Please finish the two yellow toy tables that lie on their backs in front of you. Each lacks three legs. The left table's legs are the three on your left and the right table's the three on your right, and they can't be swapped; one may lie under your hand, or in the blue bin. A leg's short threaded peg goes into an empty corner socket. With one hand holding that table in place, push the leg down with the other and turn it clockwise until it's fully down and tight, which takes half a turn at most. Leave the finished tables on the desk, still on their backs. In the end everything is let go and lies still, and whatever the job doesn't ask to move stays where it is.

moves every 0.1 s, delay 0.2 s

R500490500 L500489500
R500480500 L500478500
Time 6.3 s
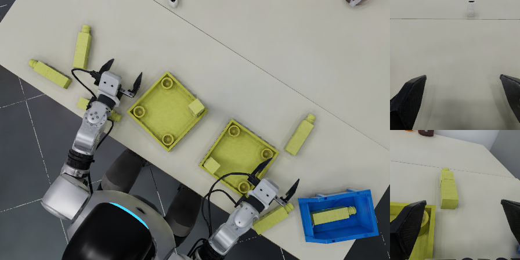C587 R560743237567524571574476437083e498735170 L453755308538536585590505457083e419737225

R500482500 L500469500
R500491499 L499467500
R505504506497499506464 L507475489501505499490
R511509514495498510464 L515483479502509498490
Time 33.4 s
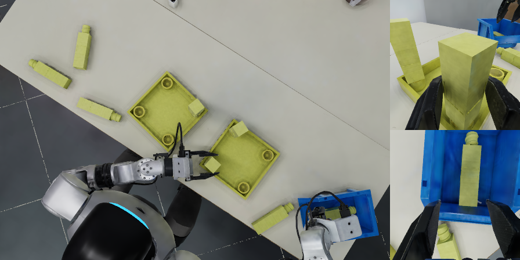C587 R585741204542590512525502403050e537708173 L516743240599510506506500400042e423737229

R502496494
R500498498
R500499498
R500498499
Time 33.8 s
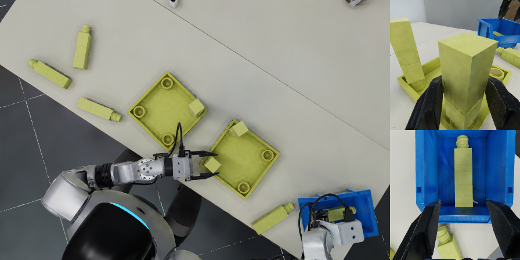C587 R585740203544589510518502402050e536710176 L516743240599510506506500400042e423737229

R500499499
hold
hold
hold
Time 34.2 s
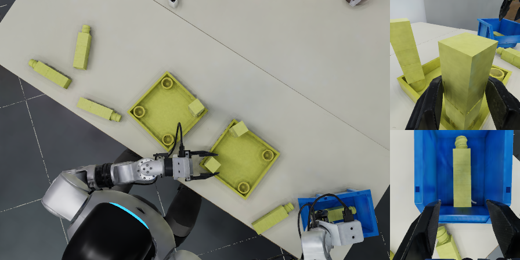C587 R585740203545589509519501402050e536710175 L516743240599510506506500400042e423737229

hold
R500514500500501500500
R499529500
R501539498499504499500
R506531498500504499500
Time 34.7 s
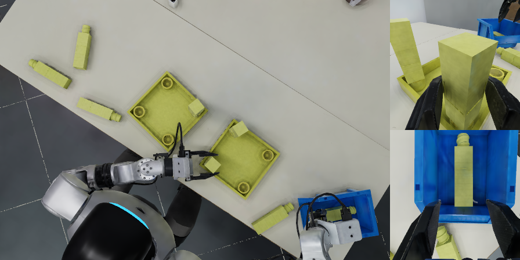C587 R585743203544589510520501402050e535711175 L516743240599510506506500400042e423737229

R511523500
R512520499
R512519499
R510516499
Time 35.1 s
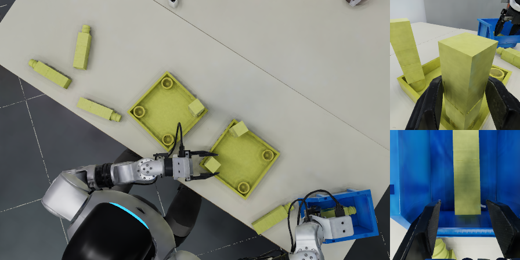C587 R586753203544589509517502402050e533715175 L516743240599510506506500400042e423737229

R508513499
R506508499
R505504499
R503501499499500499460
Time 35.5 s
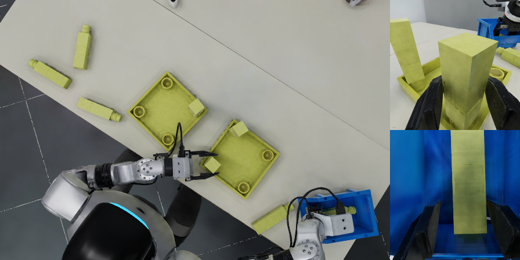C587 R588759204544590509517502401050e534714177 L516743240599510506506500400042e423737229

R502500499499500499460
R502499499499500499465
R502499499499500499470
R502499499500500499470
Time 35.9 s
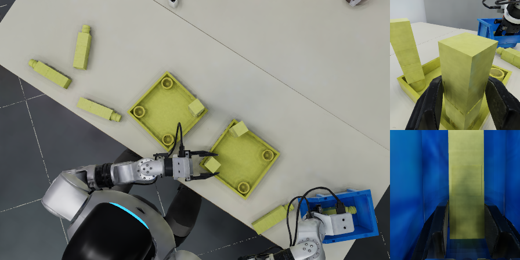C587 R589760203544590508517501401031e534714177 L516743240599510506506500400042e423737229

R502499500500500499470
R502474500
R501450499
R499434503
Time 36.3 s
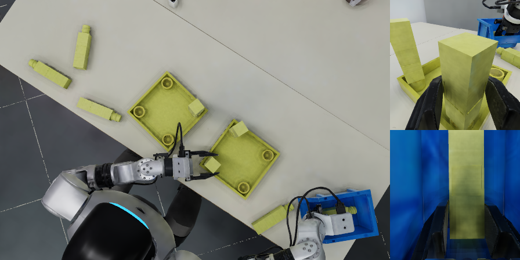C587 R589759203544589507517500401031e535713177 L516743240599510506506500400042e423737229

R497433504
R495457504499494502490
R494481504496489502490
R493494505491484502490
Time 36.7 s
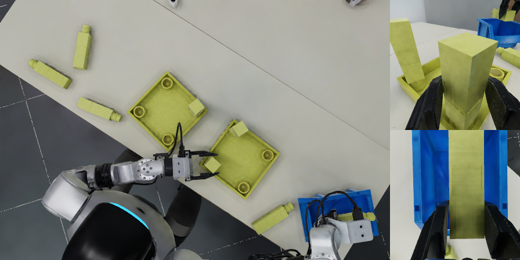C587 R591737203547588507517499401031e539706179 L516743240599510506506500400042e423737229

R494494507489481501490
R495495507487479500490e504477498
R494498505486479500490
R494499507487479500490
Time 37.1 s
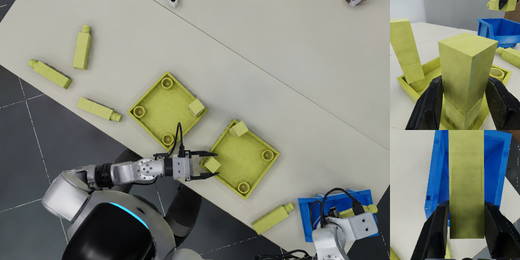C587 R590731206545589508535491407031e541699181 L516743240599510506506500400042e423737229

R493499508487478500490
R494499506487479500490
R494500505487479500490
R495501504487480499490
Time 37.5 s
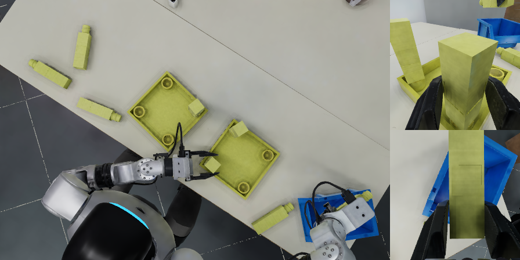C587 R588728209545589508558478421031e542691180 L516743240599510506506500400042e423737229

R497500504487480498490
R497499506488479498490
R498499505488479497490
R497500505488480497490
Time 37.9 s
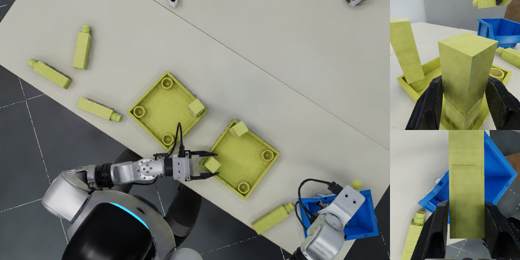C587 R586727212544590508575468442031e542685180 L516743240599510506506500400042e423737229

R497500507488480497490
R497499508489480496490
R498498507489480496490
R498498508489480495490
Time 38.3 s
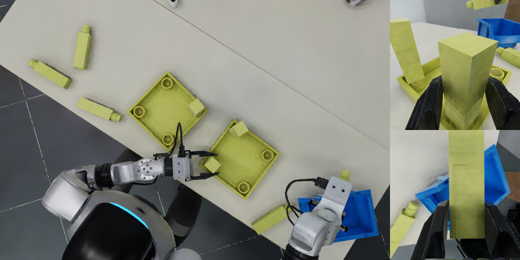C587 R584726215545589508586460469031e541681180 L516743240599510506506500400042e423737229

R498497509490479495490
R497498509490479495490
R497497511490479494490
R497496512489480493490
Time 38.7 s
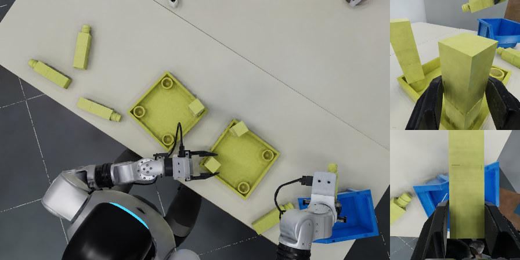C587 R582726217546588508589454497031e541679180 L516743240599510506506500400042e423737229

R497496513489480493490
R496496513489480493490
R495497514489480493490
R494497514489480492490
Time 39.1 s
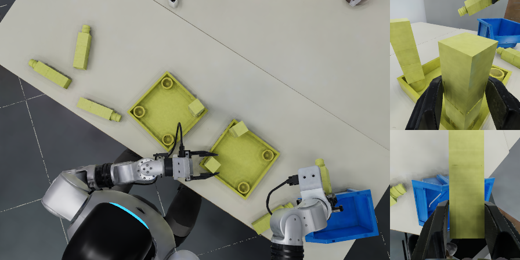C587 R579725221549587509583451526031e541678180 L516743240599510506506500400042e423737229

R494496515489481491490
R492496516489481491490
R491496517489481490490
R491496517488482490490
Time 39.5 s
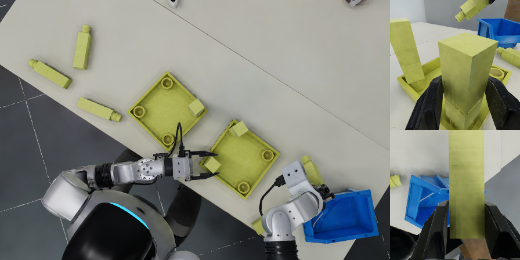C587 R576725225553584509570451552031e541677181 L516743240599510506506500400042e423737229

R490496518488482489490
R489496517487483489490
R489496516487483488490
R488496517487483488490
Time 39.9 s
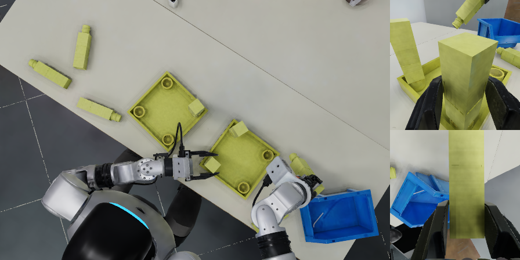C587 R571725229559580509550455574031e541677185 L516743240599510506506500400042e423737229

R488496516488484487490
R487496516488484487490
R487497516489484487490
R487498516489484487490
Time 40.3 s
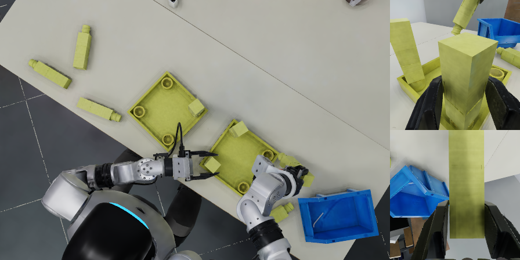C587 R566725234566574509528464589031e541676191 L516743240599510506506500400042e423737229

R487499515489484487490
R487499514490483486490
R487500514491482487490
R488501514493481487490e492495523
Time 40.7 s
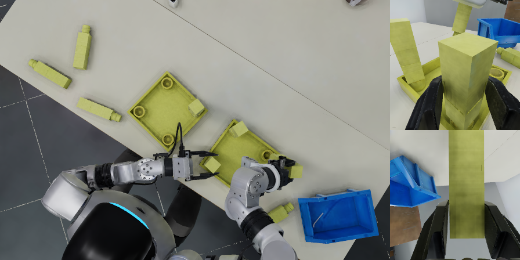C587 R560726238574566513504477597031e540675198 L516743240599510506506500400042e423737229

R488501514493481487490e492496522
R493500509496488491490
R495501507497489492490
R495501509498488493490
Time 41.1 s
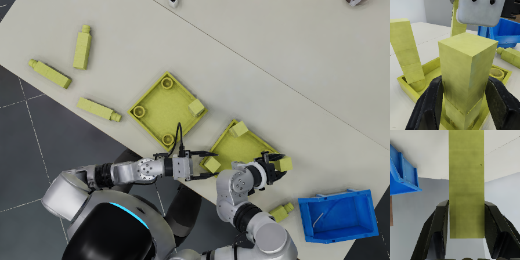C587 R555727242578558523480488597031e538674205 L516743240599510506506500400042e423737229

R493502510498487492490
R496500508499491494490
R496500508500491494490e501506501
R496501507499490494490e503508497
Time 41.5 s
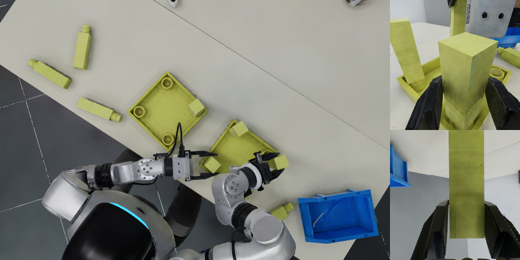C587 R553729243579554531467494594031e537675208 L516743240599510506506500400042e423737229

R494501510499487493490
R494499512500487494490
R497500507500492495490
R498499505500496497490e501504499
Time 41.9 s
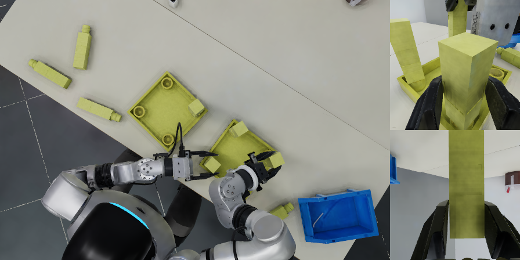C587 R552730244577551538457498590031e538677207 L516743240599510506506500400042e423737229

R499498505e501503499
R499497506
R499497507502498499490
R499498506
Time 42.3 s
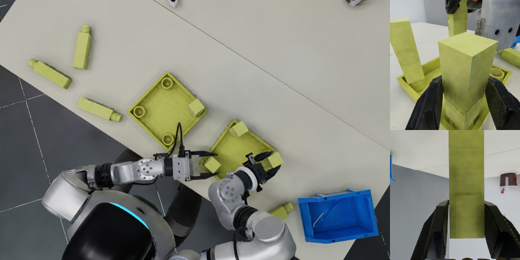C587 R551731244577550540453500588031e538678207 L516743240599510506506500400042e423737229

R500498504
R500499502
R500499501
hold
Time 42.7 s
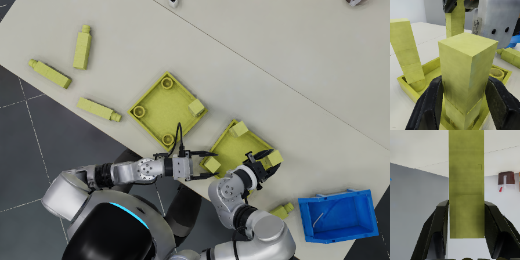C587 R551730245577549542452500588031e538678207 L516743240599510506506500400042e423737229

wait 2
R502501501
R504502501499501501490
R505503501
R506504500498502501490e504505491
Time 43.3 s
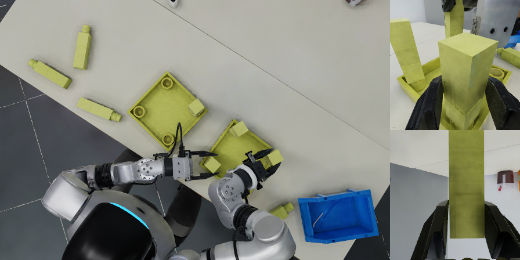C587 R551730246576548543452499588031e538678207 L516743240599510506506500400042e423737229

R503505501e504508492
R501506501
R499504504
R499505503
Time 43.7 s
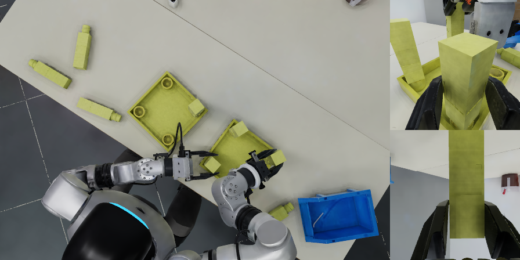C587 R553732245577550540454500589031e539680205 L516743240599510506506500400042e423737229

R499507502
R499506501
R498507501e502509496
R498508501e502510496
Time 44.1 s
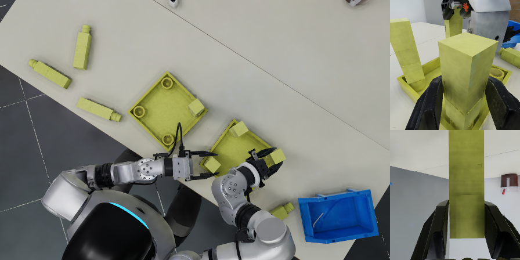C587 R553734246577549540454500589031e539682205 L516743240599510506506500400042e423737229

R497506502
R498507502
R500500500500500500490
R500500500
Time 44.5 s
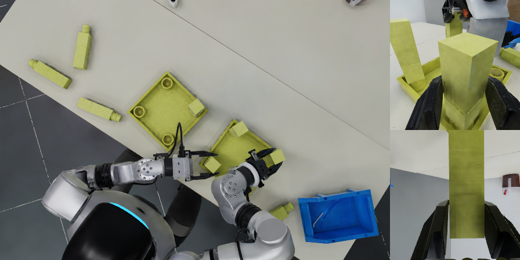C587 R554735246578549540455499589031e540684204 L516743240599510506506500400042e423737229

hold
hold
hold
R500500500500500500514
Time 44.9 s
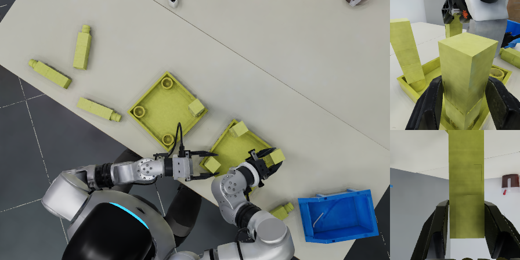C587 R554735246578549540455499589031e540685204 L516743240599510506506500400042e423737229

R500500500500500500513
R500500500500500500510
hold
hold
hold
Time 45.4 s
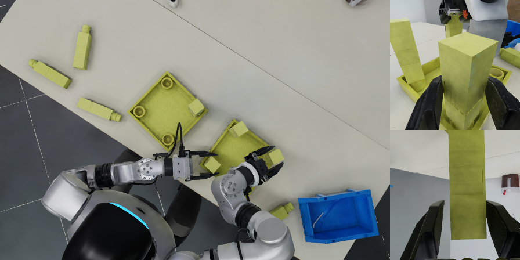C587 R553735246578549540455499589042e540684204 L516743240599510506506500400042e423737229

R500500500497497503528
R499500500494494506528
R498502499489490510515
R495505499487486512500
R494507499486483512500
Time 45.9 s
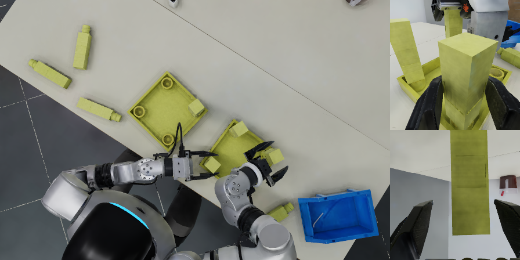C587 R554734246574552542451500587068e540681201 L516743240599510506506500400042e423737229

R492508499486481512500
R493508499486480510500
R495509496486480509500
R495509496486480508500e498495484
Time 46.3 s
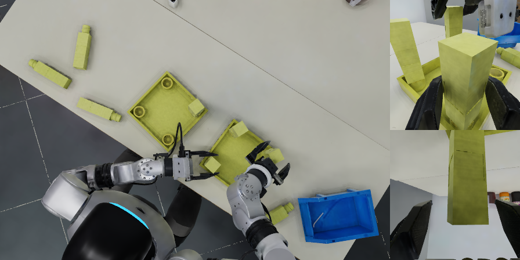C587 R553733247558566548434504575069e540673192 L516743240599510506506500400042e423737229

R497508495486480508500e499498488
R496504499488479506500
R497500501489478505500
R498500500489479504500
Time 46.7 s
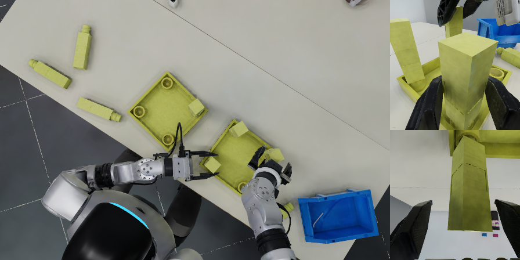C587 R552735246539578548418506557069e539670187 L516743240599510506506500400042e423737229

R500501498489479503500
R500503497488479503500
R501502497488480502500
R502501498488480501500
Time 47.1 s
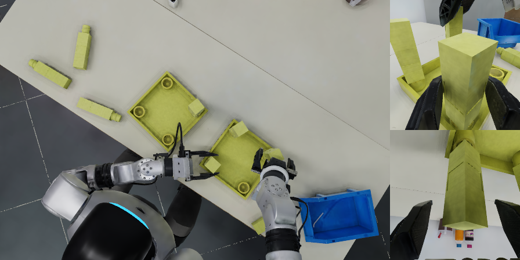C587 R551735246522586547406506533069e539668188 L516743240599510506506500400042e423737229

R502501497489480501500
R503500497489480500500
R503500498489480500500
R504499498489480499500
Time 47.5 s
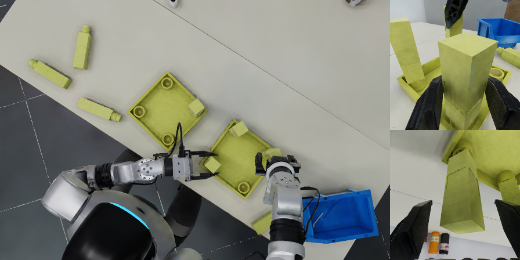C587 R551735246508592539400506506069e538667193 L516743240599510506506500400042e423737229

R504499498489481499500e499503514
R504499498489481499500e498503514
R504498500489480499500
R504497501489480498500
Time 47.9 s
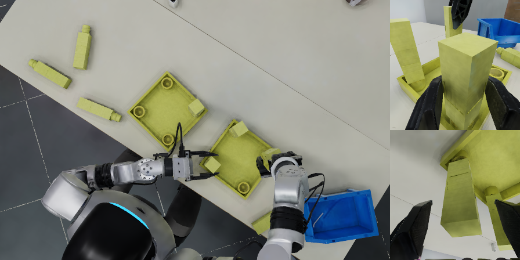C587 R550736245498596527402503481069e537666199 L516743240599510506506500400042e423737229

R505498499488481498500
R506499498492489498500
R506499499497495499500
R505499499
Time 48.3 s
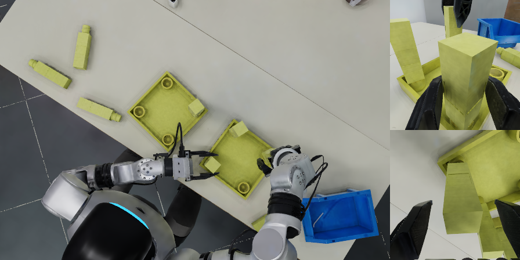C587 R550736245493599513410499457069e535667205 L516743240599510506506500400042e423737229

R504499499
R504499499
R504499499
R503499500
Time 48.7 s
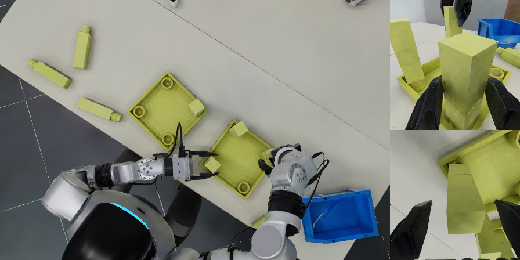C587 R550736245492599511411498454069e535667206 L516743240599510506506500400042e423737229

R502499500
hold
hold
hold
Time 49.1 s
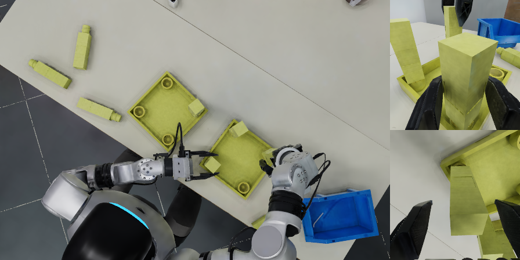C587 R551735245493599511411499455069e535667206 L516743240599510506506500400042e423737229

R500501502500500499471
R499503504500500499471
R499504503500500500460
R499504502500501501460
R499502502501501501470
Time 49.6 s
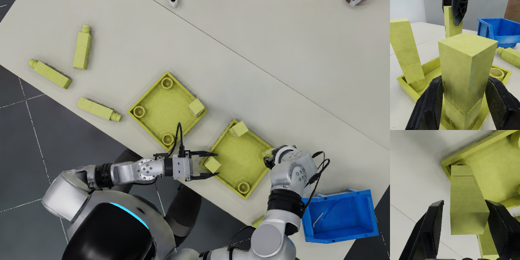C587 R551736245493599510411499454037e535667206 L516743240599510506506500400042e423737229

R499502501501501500470
R499502501501501500470
R499508501
R499512501
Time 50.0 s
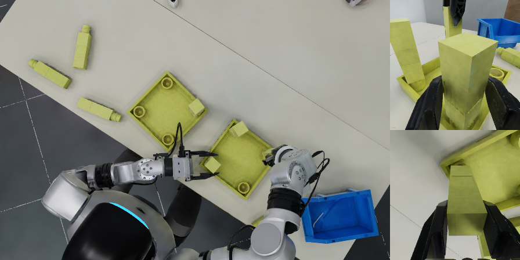C587 R551736246493599510411499454031e535668207 L516743240599510506506500400042e423737229

R499514502
R500511501
R500509500500510500490
R500507500500520500490e498501505
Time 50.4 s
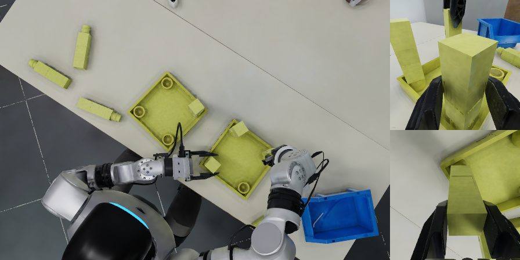C587 R551737246493599511410499455031e535668207 L516743240599510506506500400042e423737229

R500505499500529500490
R500504499500532500490
R500503498500533501490
R500503498500533501490
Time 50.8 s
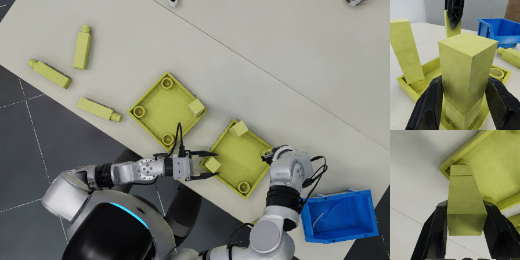C587 R551738246497599512403499478031e535668208 L516743240599510506506500400042e423737229

R499504499500530501490
R499505500499529501490
R498505500500526501490
R499505500500525501490
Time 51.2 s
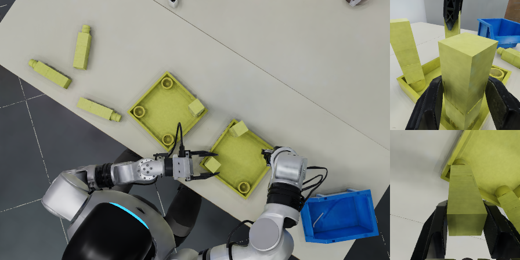C587 R551738246502599512401500515031e534669209 L516743240599510506506500400042e423737229

R499506501501523501490
R499506501500523501490
R499506501500523501490
R499506501501524501490
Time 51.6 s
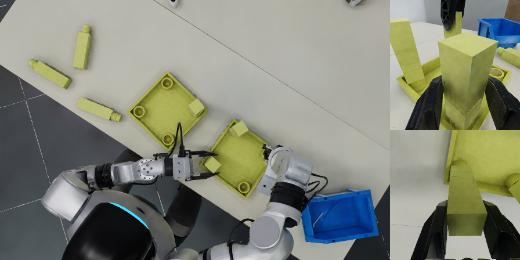C587 R551739246506599511410501543031e535670209 L516743240599510506506500400042e423737229

R499506500501527501490e505506494
R499505500501529501490
R499506501500532501490
R498506501500534501490
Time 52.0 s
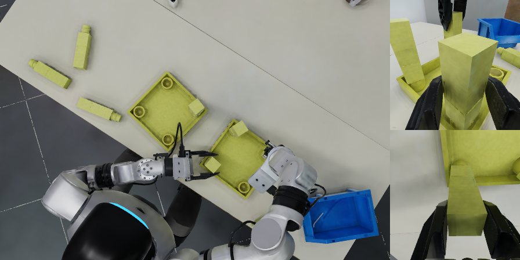C587 R551739246510599509425501566031e536671208 L516743240599510506506500400042e423737229

R499506500500535501490
R499506499500535501490
R499506498500535502490
R499506498500536502490e502505499
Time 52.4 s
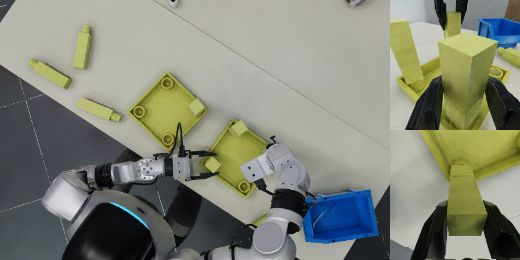C587 R551739246513599505455502589031e536671206 L516743240599510506506500400042e423737229

R498505498500536502490e502506500
R500500500500500500490
R500500500500500500467
R500500500500498500466
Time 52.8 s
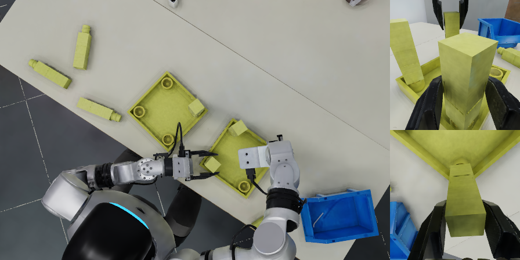C587 R551739246515599499488502599035e536671206 L516743240599510506506500400042e423737229

R499501500500505500468
R499500501501504500468
R500500501501503501468
R500501501501503501490
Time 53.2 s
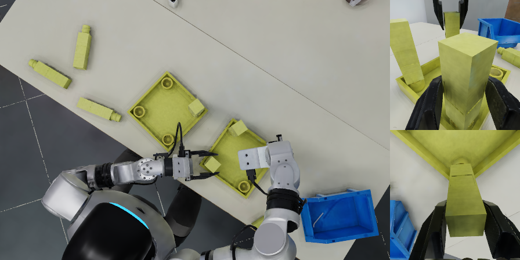C587 R551739246516599500484503599033e537671206 L516743240599510506506500400042e423737229

hold
hold
hold
R500500501500502501514
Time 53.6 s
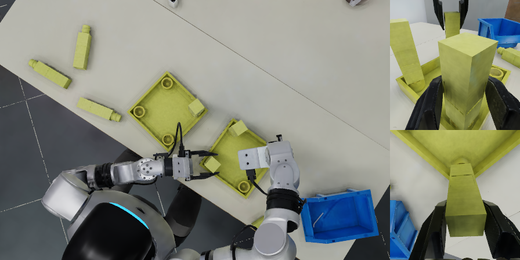C587 R551739246516599499484503599033e537671206 L516743240599510506506500400042e423737229

R500500501500502501512
R499500501501501500509
R496500500
R497500500
